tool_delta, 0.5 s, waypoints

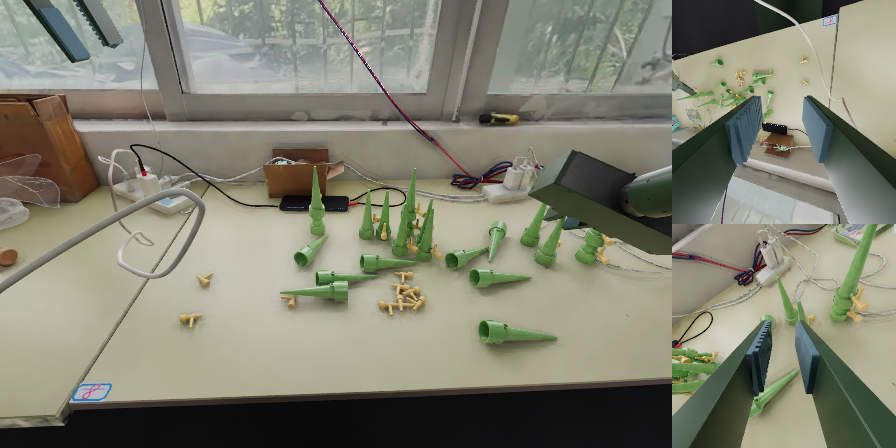R 335 260 401, 17 63 75, 85 30 -44, 21. L -247 24 369, 33 94 -1, -94 33 6, 37. Base. Head 0 34. Camera 377, 0 56 83, 100 1 0

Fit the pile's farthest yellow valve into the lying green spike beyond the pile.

R508477486492485525501 L500500500500500500499 B500500500
